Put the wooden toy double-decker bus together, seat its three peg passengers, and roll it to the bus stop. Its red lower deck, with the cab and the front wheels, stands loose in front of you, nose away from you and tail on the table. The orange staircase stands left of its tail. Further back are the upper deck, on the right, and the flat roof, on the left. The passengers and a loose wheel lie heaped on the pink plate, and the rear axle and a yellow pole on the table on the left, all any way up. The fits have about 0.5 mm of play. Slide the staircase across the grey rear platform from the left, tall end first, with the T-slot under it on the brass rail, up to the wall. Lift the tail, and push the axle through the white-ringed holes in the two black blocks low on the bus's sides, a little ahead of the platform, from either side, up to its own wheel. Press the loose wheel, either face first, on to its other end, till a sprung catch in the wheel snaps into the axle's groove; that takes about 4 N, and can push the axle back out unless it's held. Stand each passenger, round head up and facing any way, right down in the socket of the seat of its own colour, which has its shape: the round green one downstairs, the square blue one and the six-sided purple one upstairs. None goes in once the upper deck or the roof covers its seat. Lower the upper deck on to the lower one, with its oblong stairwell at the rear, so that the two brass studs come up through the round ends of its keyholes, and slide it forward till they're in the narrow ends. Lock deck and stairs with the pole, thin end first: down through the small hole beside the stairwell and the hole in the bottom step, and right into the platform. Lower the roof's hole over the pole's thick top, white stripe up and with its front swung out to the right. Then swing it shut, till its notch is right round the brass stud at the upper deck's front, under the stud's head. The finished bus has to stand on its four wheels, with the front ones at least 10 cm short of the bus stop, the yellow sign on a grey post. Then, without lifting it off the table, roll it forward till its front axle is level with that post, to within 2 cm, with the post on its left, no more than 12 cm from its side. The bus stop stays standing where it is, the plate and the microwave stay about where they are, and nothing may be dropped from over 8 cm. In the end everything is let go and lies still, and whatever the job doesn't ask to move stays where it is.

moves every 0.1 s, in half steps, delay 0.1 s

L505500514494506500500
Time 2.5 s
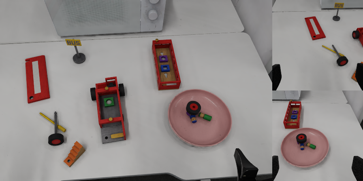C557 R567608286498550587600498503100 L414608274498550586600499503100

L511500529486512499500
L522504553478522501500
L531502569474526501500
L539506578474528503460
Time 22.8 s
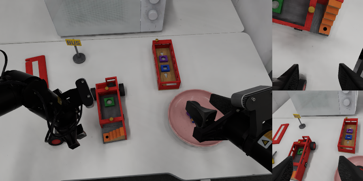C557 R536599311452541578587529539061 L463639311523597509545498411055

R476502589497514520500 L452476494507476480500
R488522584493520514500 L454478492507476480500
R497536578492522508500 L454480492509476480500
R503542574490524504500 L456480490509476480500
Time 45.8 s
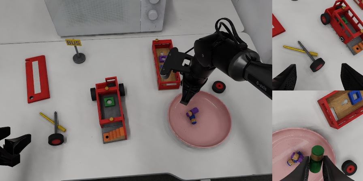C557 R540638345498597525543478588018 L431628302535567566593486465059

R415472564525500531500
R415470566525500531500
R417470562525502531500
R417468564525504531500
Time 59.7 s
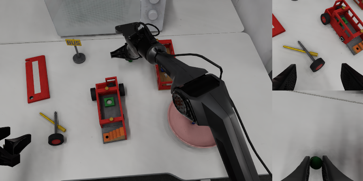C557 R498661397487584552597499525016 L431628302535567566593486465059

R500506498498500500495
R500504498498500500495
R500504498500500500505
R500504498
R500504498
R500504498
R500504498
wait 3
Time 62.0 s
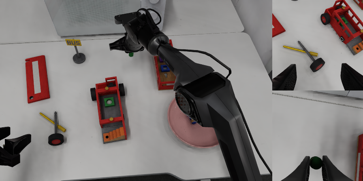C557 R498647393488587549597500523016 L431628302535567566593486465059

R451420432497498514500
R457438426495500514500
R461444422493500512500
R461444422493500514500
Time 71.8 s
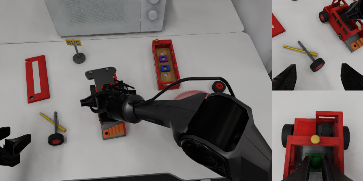C557 R480654346487579560598499521016 L431628302535567566593486465059

R506504496
R506504498
R506504498
R504502498
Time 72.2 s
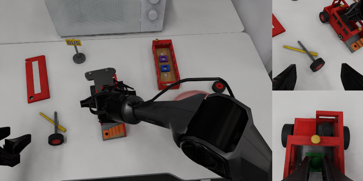C557 R480654346488579560598499521016 L431628302535567566593486465059

R504502498
R504502498
R504502500
R504502500
R504502500
R504502500
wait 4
R500502500502500498500
R498502500504500496500
R498504500506500496500
R500506502508502494500
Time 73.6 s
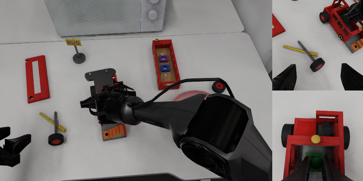C557 R480654346488579561598498521015 L431628302535567566593486465059

R498504504506500494500
R500504506
R498504504
R498504506
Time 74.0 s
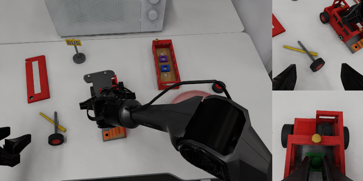C557 R480655345490577562598496520015 L431628302535567566593486465059

R498504506502498498514
R498504506502500498507
R496500506
R490486506
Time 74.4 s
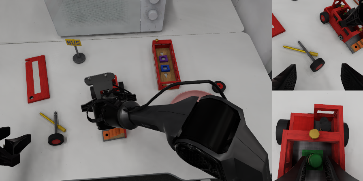C557 R481657345492578562598493520024 L431628302535567566593486465059

R492484508
R492484506
R492486506
R494462502
R496440496
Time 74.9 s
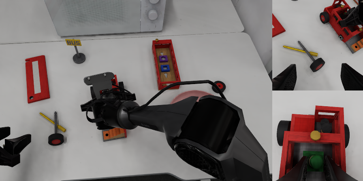C557 R481657345492578562598493520023 L431628302535567566593486465059

R500414494500498502500
R502396494500496500500
R520424497499488488500
R536456500497480474500
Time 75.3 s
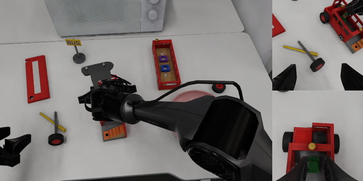C557 R482644346493577563597492521023 L431628302535567566593486465059

R548488500496474466508
R552500502494472462508
R552506498494470462500
R554510496492470462500
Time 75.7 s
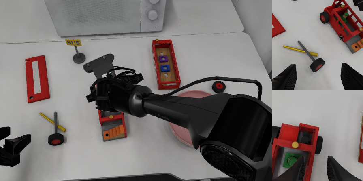C557 R489641348499579562591475534030 L431628302535567566593486465059

R554512494490468462500
R554512494490468464500
R554512492488468463500
R552512490488468465500
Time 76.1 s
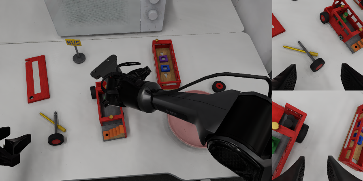C557 R499643348508581558574456552030 L431628302535567566593486465059

R553514488486468465500
R553514486486468465500
R553514486483468467500
R551514486483466467500
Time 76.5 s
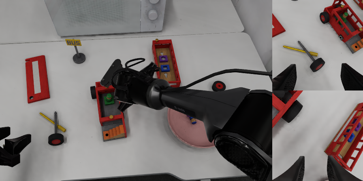C557 R507645348514583554556448565030 L431628302535567566593486465059

R551514484481466469500
R551514482481466469500
R551514480481466471500
R551514480479466471500
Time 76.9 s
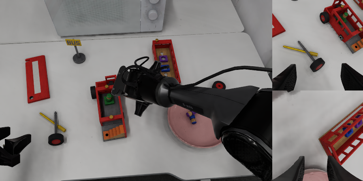C557 R516647347520585549533447578030 L431628302535567566593486465059

R549514478479466471500
R549514478477466473500
R549514476477466473500
R549514476475466475500
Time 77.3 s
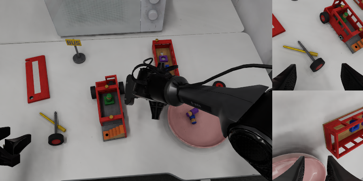C557 R525648345526586544508453588030 L431628302535567566593486465059

R547514474475466477500
R547514472473466477500
R547514470473464477500
R545514468473464479500
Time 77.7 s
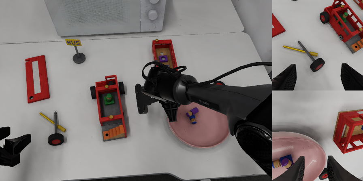C557 R534650342531587538485466593030 L431628302535567566593486465059

R545514468471464481500
R543514468471466481500
R529510473479476487500
R523510475482480491500
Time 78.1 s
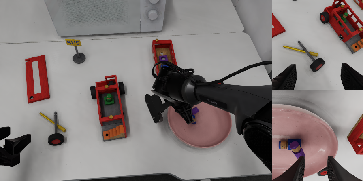C557 R541652338535588531464483592030 L431628302535567566593486465059

R521508475482482493500
R521508477482482493500
R517508479486484495500
R511512482488488497500
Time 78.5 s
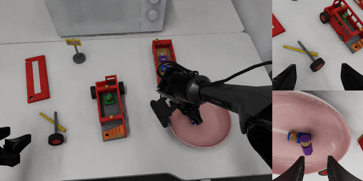C557 R545653336537589527454492588030 L431628302535567566593486465059

R507516484490490498500
R505518486492492500500
R505522486492492500500
R503522488492492500500
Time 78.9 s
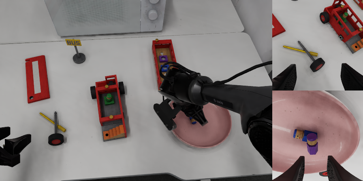C557 R547654335538589525450497586030 L431628302535567566593486465059

R498518490494494502500
R496516492496496502500
R496514492
R496512492
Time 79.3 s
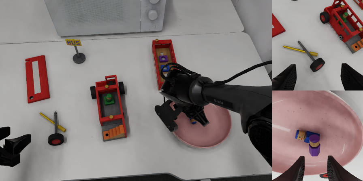C557 R548655335538589525448498586030 L431628302535567566593486465059

R496512492
R496512492
R496510492
R496508494
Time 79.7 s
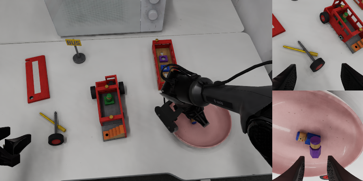C557 R548656334538589524448499585030 L431628302535567566593486465059

R498504496
hold
hold
hold
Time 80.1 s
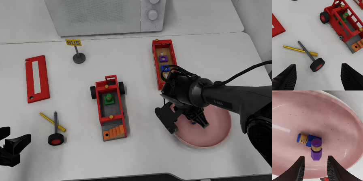C557 R548656334537590524447499585030 L431628302535567566593486465059

hold
R500512500
R500520500
R500524502
R500518502502502500500
R502514504
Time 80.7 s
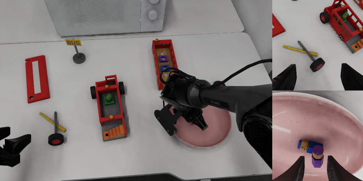C557 R547660333537590523447500585030 L431628302535567566593486465059

R502514506
R502516506
R502516506
R502510504
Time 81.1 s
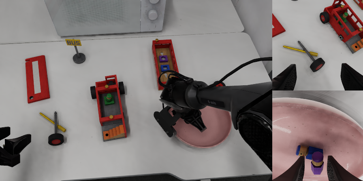C557 R547662333537590523448500585030 L431628302535567566593486465059

R502506504
R502504504
R502502504
R504500504
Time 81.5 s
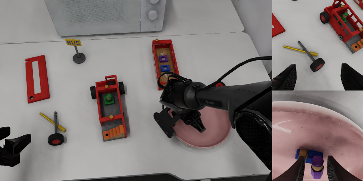C557 R547664333537590523448500585030 L431628302535567566593486465059

R504498504
R502498504
R502498504502502498480
R502500502502502500480
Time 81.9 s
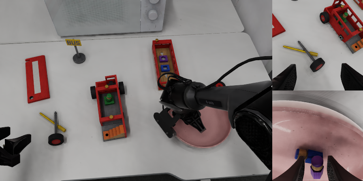C557 R547664333537590523448499585025 L431628302535567566593486465059

R502500502502500500490
R500500500500500500495
R500500500500500500495
R500500500500500500495
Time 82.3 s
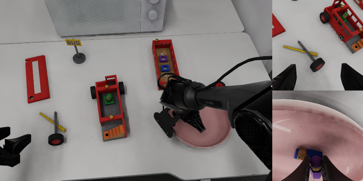C557 R548664333537590524448499585015 L431628302535567566593486465059

R500500500500500500505
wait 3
R500478500
R500454498
R500426498
R498406500
R499414512512504507500
R501428520521508513500
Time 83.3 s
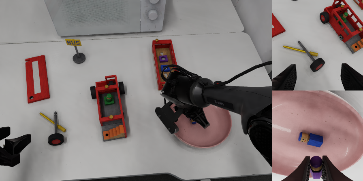C557 R548654334538589524448499586015 L431628302535567566593486465059

R503454530531512519500
R502472538535516524500
R504486542537518528500
R504492546537518532500
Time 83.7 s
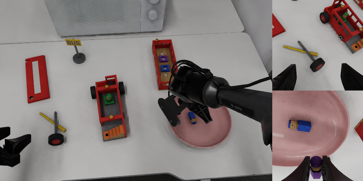C557 R549648337532588535455482587015 L431628302535567566593486465059

R502492546535518534500
R502492546534518536500
R502494546530518537500
R500496546528518539500
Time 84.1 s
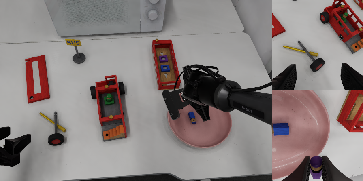C557 R550649344521586547469460586015 L431628302535567566593486465059

R500496546526518541500
R500496546524518541500
R500498544520518543500
R500502544516518545500
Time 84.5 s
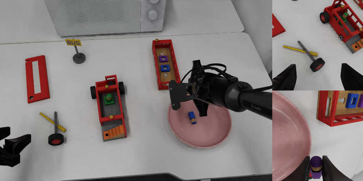C557 R551649351509581557489444582015 L431628302535567566593486465059

R498506542512516545500
R498506540508516546500
R498506540508514546500
R498502542508514548500
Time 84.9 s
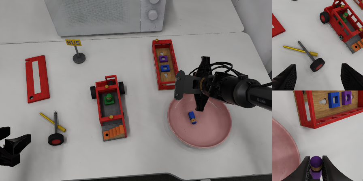C557 R552651357496579562511439579015 L431628302535567566593486465059

R498498546508516548500
R498494550508516550500
R498492550506514550500
R498492550506510550500
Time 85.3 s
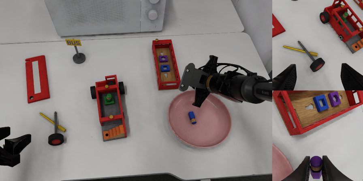C557 R552653363483575564534444575015 L431628302535567566593486465059

R498492548502510550500
R498492546502508550500
R500492544498506550500
R500494544498504548500
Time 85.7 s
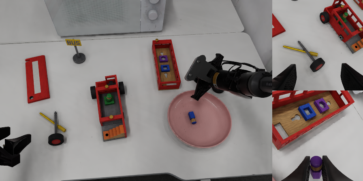C557 R553655370468569565553456573015 L431628302535567566593486465059

R500492544496502550500
R500492542496500550500
R500492542494498550500
R500492542492494548500
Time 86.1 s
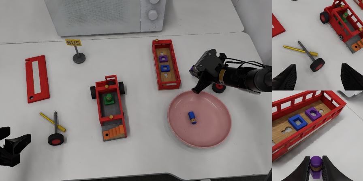C557 R554656376452561563564475573015 L431628302535567566593486465059

R500492538492492544500
R500492534492490540500
R501492526495492532500
R499494520497494522500
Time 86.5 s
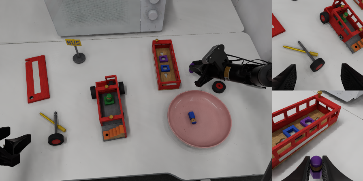C557 R554658381437551558566495575015 L431628302535567566593486465059

R499498514499496514500
R499500512502496510500
R501500512502496508500
R501500514502496508500
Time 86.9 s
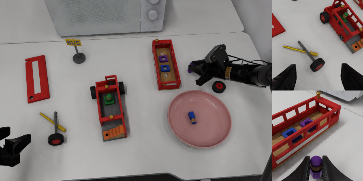C557 R554660383432548555564503577015 L431628302535567566593486465059

R501496512504498506500
R502490508504498504500
R502488506
R502488508
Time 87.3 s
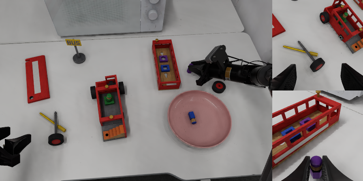C557 R554661383430547555563504577015 L431628302535567566593486465059

R502488508
R502488506
R502490506
R500492504
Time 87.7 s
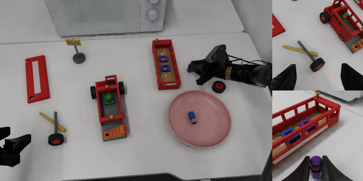C557 R554661384430546555563504577015 L431628302535567566593486465059

R500494502
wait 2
R500504502
R500508504502502498500
R500512504
R500516504502502496500
